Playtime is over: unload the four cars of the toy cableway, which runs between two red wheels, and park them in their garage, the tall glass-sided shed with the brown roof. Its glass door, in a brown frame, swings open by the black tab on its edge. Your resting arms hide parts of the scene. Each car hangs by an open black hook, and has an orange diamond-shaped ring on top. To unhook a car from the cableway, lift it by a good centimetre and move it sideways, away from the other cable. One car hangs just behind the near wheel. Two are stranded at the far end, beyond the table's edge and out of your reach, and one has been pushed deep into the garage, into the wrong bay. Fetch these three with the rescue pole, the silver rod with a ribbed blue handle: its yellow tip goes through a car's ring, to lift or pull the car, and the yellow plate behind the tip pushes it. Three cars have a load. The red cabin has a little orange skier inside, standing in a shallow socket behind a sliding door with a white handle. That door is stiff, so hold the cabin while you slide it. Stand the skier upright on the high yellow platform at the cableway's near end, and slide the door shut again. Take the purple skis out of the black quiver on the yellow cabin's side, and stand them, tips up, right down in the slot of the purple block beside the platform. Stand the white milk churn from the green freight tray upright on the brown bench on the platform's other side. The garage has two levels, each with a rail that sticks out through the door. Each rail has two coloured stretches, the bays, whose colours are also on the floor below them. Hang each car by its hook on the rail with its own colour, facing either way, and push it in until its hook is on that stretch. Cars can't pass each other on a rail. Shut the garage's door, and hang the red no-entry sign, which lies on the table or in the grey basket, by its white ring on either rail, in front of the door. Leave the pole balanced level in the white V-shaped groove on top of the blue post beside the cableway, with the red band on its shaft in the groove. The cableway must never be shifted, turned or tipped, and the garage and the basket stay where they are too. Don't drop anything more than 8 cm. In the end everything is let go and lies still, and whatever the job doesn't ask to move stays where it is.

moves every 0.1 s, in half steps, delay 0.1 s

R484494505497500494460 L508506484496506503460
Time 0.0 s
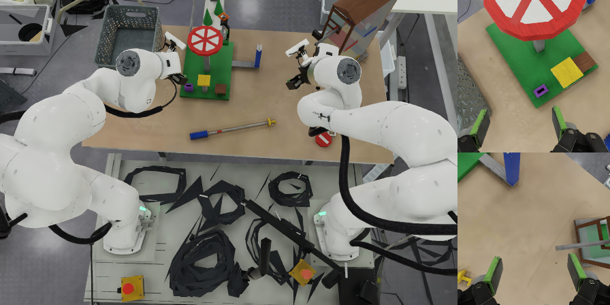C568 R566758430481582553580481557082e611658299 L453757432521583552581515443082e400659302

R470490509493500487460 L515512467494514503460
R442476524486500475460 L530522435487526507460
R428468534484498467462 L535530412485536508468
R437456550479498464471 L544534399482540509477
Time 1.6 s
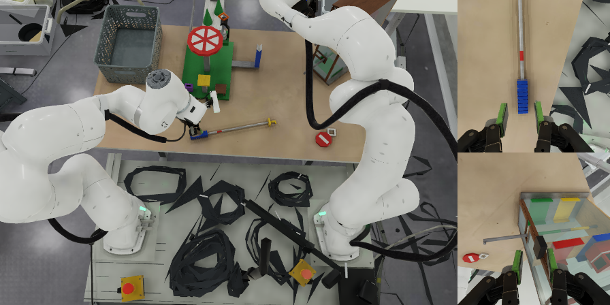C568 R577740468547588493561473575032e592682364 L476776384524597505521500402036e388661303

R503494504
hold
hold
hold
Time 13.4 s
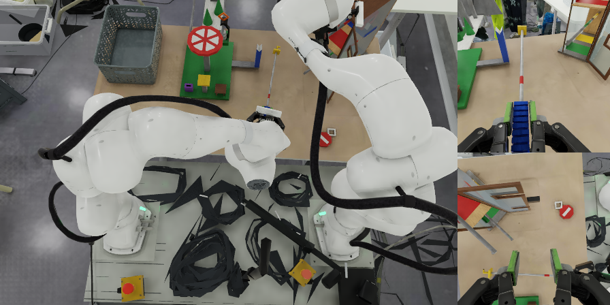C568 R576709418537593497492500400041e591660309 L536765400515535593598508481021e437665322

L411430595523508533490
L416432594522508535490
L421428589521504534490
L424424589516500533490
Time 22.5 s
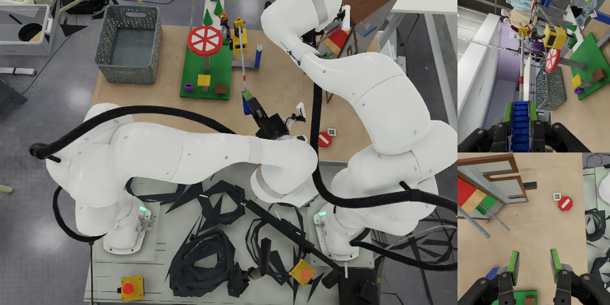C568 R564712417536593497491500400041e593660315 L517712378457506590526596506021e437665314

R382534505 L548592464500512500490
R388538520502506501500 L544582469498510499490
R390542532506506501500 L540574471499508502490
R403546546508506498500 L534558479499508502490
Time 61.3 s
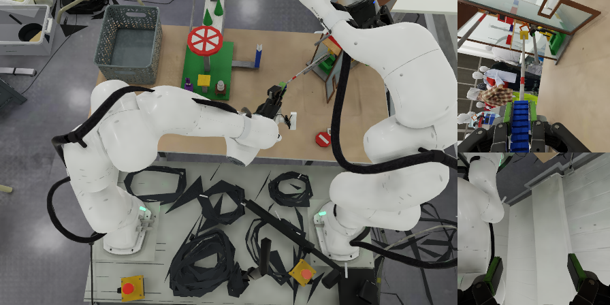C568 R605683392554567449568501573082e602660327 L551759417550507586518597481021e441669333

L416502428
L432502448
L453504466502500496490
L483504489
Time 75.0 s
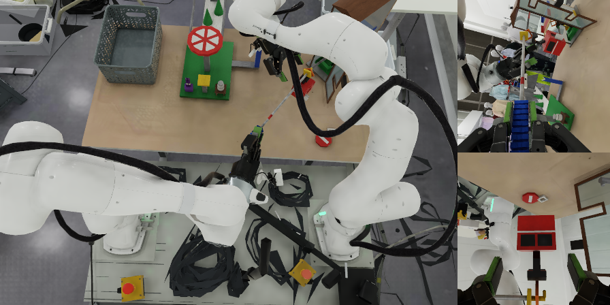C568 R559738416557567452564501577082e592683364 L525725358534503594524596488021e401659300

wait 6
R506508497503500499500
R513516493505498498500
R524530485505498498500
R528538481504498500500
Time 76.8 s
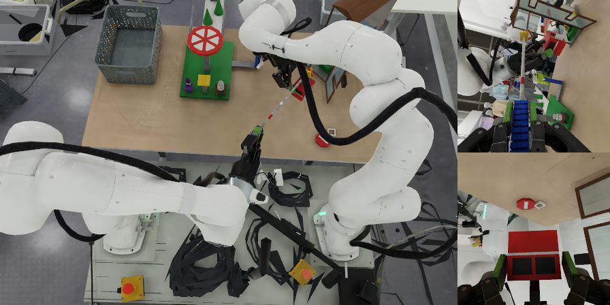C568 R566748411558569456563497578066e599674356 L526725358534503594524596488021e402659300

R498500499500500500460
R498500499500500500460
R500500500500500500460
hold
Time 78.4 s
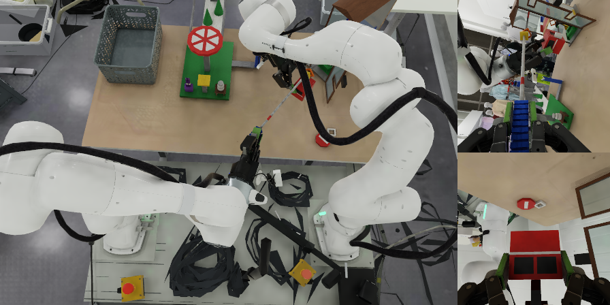C568 R566748411558569455563498578063e599674356 L524726357534504594524596488021e401659299

L465502459
L470500466
L478500477
L489502494
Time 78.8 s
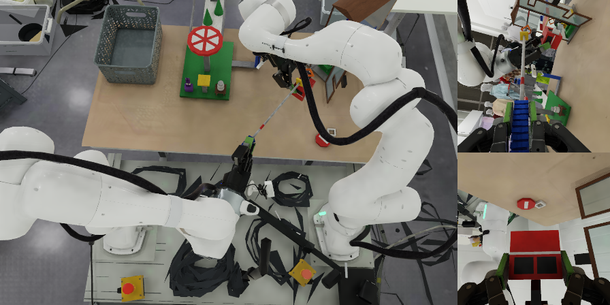C568 R566748411558569456563498578063e599674356 L519726350534503594524596488021e395660297

L496502498
hold
hold
R485504508500504500490
R471506516500510500490
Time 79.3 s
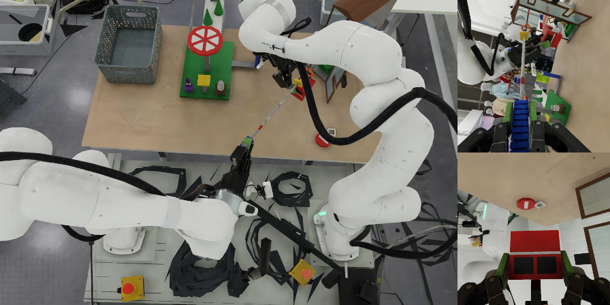C568 R566748411557569455563497577063e598676358 L518726349534503594524596488021e395660297

R445512527497524501490
R429516532497534501490
R419514520497542501490 L504510509498498492490
R420508505497544501490 L509520518494496486490
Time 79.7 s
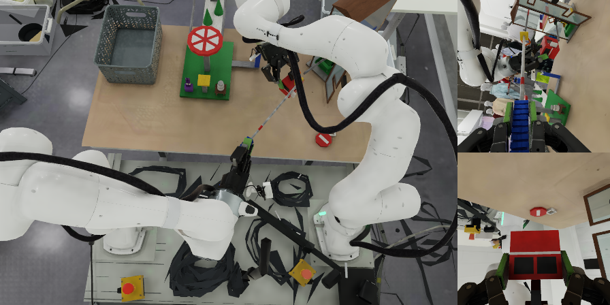C568 R555751416548569445576498565063e594685367 L518726349534503594525596488021e396660297

R423502491497548501490 L519544537488492476490
R428504491497550501490 L529556552484488467490
R427512488496550503490 L533562558482486461490
R423512491499550502490 L534562556482488461490
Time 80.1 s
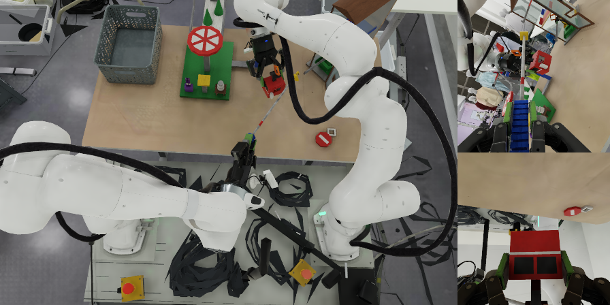C568 R540753416526567431594499535063e590694374 L521735357528507596544587481021e406659301

R425508487499550502490 L531560553482488461490
R428508487497548501490 L529560556483488459490
R446508487499536502490 L533562558483486459490
R462506491499526502490e504476484 L533564558482488461490
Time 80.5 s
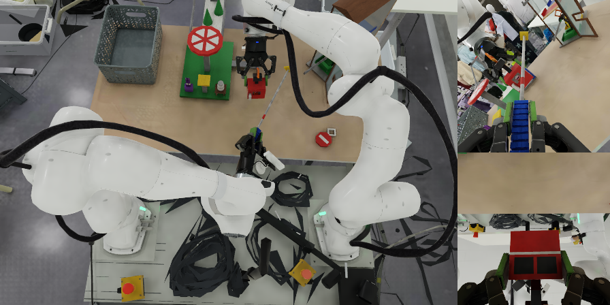C568 R525755414501567425600500502063e593694374 L527748369521513597570567476021e423660310

R482502495500512500490 L531562557480488460490
R492500498 L531560557480488460490
L532562555482486461490
L534564556482486461490
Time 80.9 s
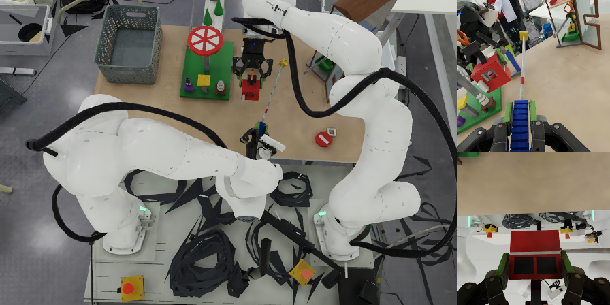C568 R522756413495566425600500494063e593691372 L532761380516522596588540476021e434664320

L534566556482488461490
L531564557481490463490
L525564547485492469490
L521564536488492476490
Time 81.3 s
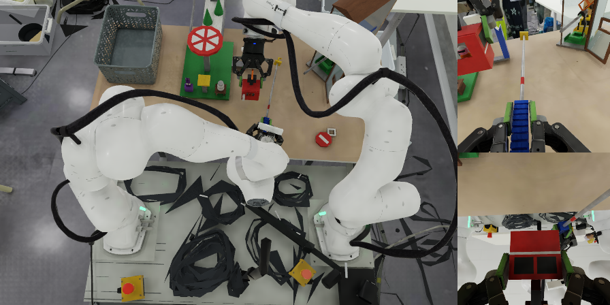C568 R522756413495566425600500494063e593691372 L538774392514531594598512482021e443670330

L513562518494496486490
L509560509498500492490
L503546504
L504534502
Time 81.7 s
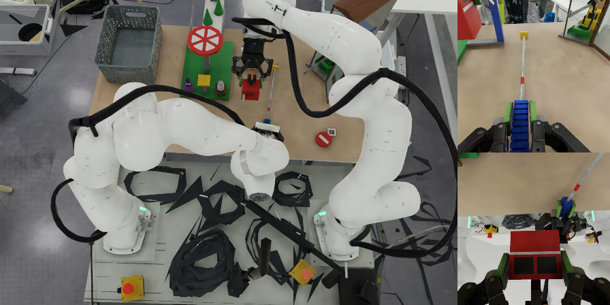C568 R522756413495566425600500494063e593691372 L539786395514534593599501484021e449675336

L504518502
L504512502
L501506503502500501516
L502504501502500501516
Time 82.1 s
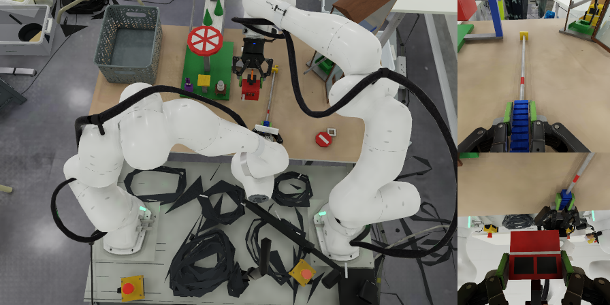C568 R522756413495566425600500494063e593691372 L540790395515534593599501484021e452677337

L502502501500500500516
L502504501500500500509
L499504502
L499506502
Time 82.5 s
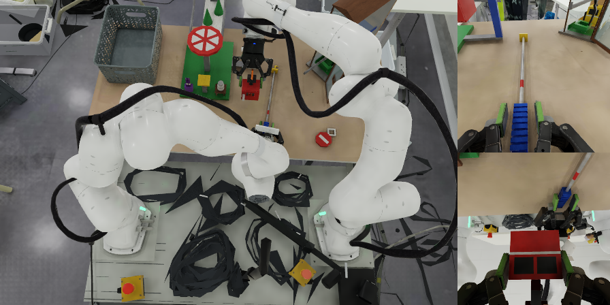C568 R522756413495566425600500494063e593691372 L540790395515533593599501484037e452677337

L500504500
hold
hold
hold
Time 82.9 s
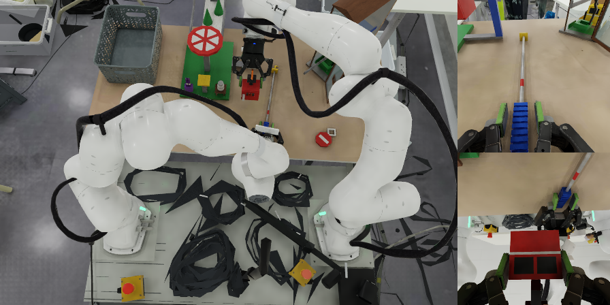C568 R522756413495566425600500494063e593691372 L540790395514533593599501484037e452677337

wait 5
L499492497
L498482495
L491458486500500500483
L484442483498500499483
L462424482496500498486
L443418488494500499500
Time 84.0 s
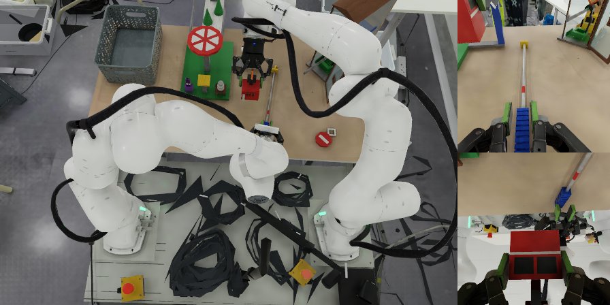C568 R522756413495566425600500494063e593691372 L538781393515533593599500484022e446672333

L425414496488498501500
L421410499486494501500
L424412507483490502500
L430416508482488504500
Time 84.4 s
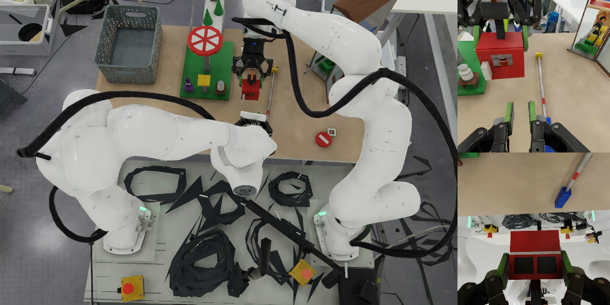C568 R522756413495566425600500494063e593691372 L524763393513539591599499487020e427661320

L451440508486492506500
L469458506491494504500
L488488501
L496498500
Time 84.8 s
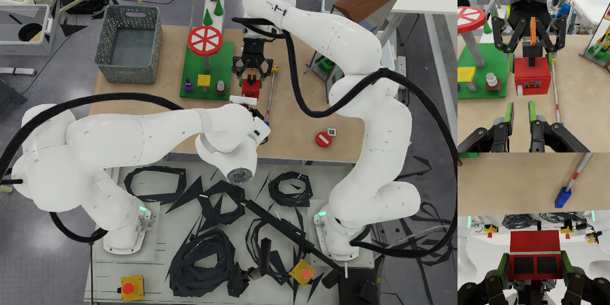C568 R522756413495566425600500494063e593691372 L516751395507546588600500493020e414659310

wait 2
L499506506
L501510516
L502520535
L505524546499498497500
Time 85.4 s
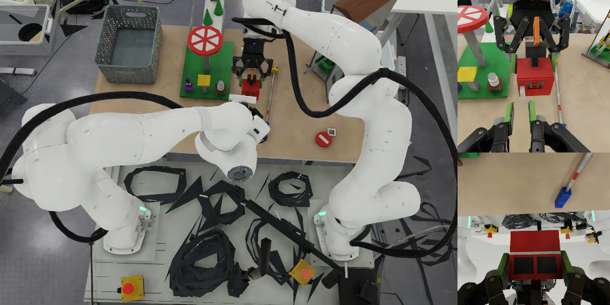C568 R522756413495566425600500494063e593691372 L515752397506547588600501493020e415659311

L509522539
L513514527
L525506513
L532502508
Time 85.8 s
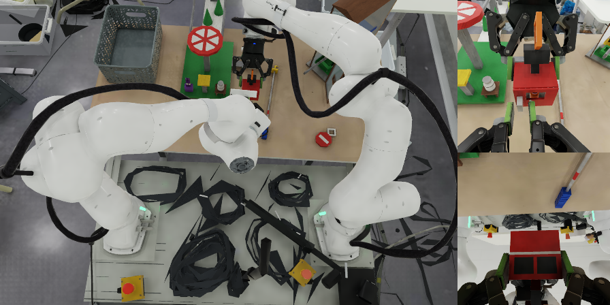C568 R522756413495566425600500494063e593691372 L517756403505548588600500494020e419659316

L544502503
L548500498
L546500499
L543500500
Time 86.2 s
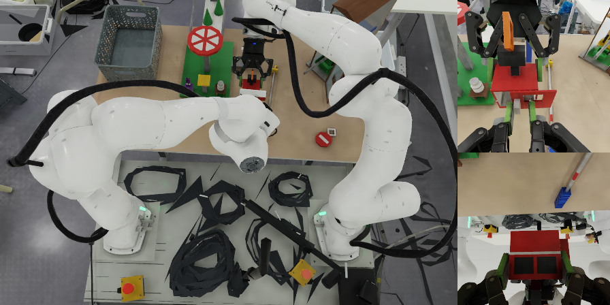C568 R522756413495566425600500494063e593691372 L525756403506547588600499494020e424661321

L534500500
L530500500
L519500499
L512500499
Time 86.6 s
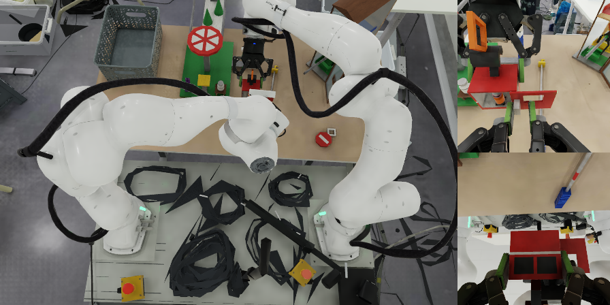C568 R522756413495567425600500494063e593691372 L531756403506547588600499494020e429662324

L504500500
hold
L501498498
L498496495
L493490483500500500506
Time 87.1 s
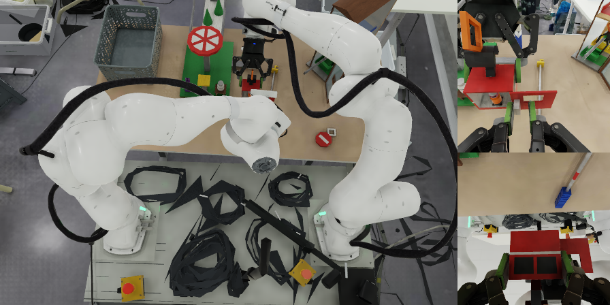C568 R522756413495566425600500494063e593691372 L532756403506547588600499494020e429662324

L490484472500502500506
L476480469500508500505
L465480477500514500500
L450486492500520500500
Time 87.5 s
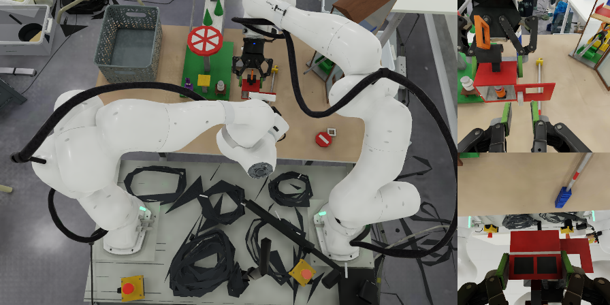C568 R522756413495566425600500493063e593691372 L529753398509547588600500490026e424661319

L444488502500526500500
L454496505500522500500
L466496505499516497500
L489498503501508498500
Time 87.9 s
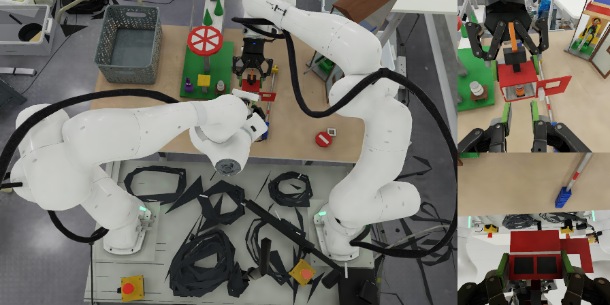C568 R522756413495566425600500493063e593691372 L520751398522547585597500476026e412658310

L497502501
hold
hold
hold
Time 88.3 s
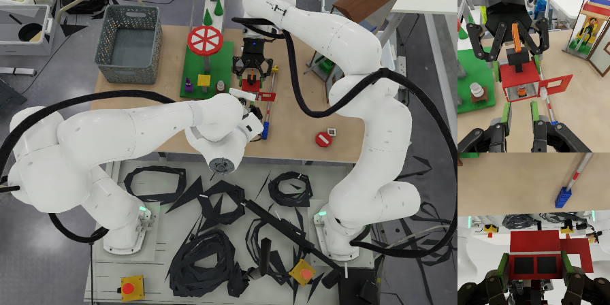C568 R522756413495566425600500493063e593691372 L519751398524547585596499473026e411658309

hold
L502506510
L505510521
L509518534
L512522542500502500500
L512520538
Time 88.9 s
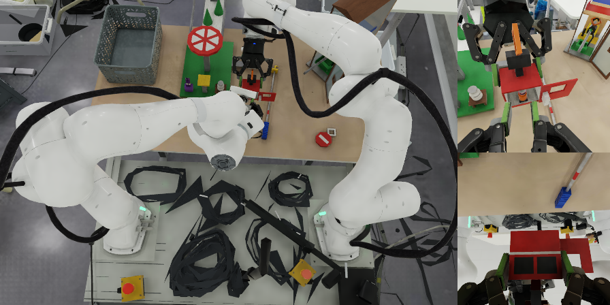C568 R522756413495566425600500493063e593691372 L520753402524547585596499473026e414659312

L509516530
L508510523
L505512525
L502512522
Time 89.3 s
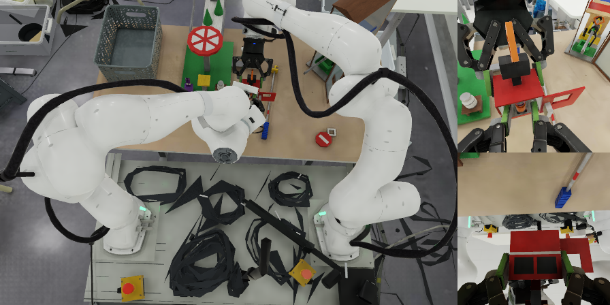C568 R522756413495567425600500494063e593691372 L522757408525547585596499472026e418659318

L502508517
L501502507500500500474
L498500504500500500474
L499500502500500500476
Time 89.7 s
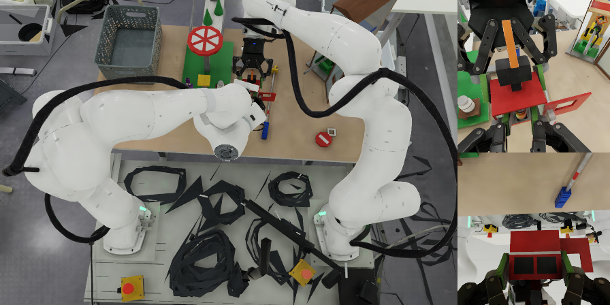C568 R522756413495566425600500494063e593691372 L522758410525547585596499472019e420660320

L499500502500502500485
L499500502500502500486
L497500501500500500486
hold
